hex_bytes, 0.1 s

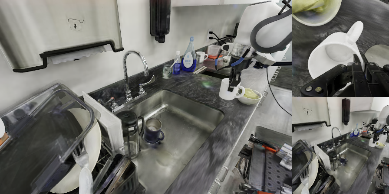R 396 342 595, 3 100 5, -39 6 -92, 7. Camera 453, -2 53 85, 100 4 0

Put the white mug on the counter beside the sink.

80A7E88897FE802818FFF
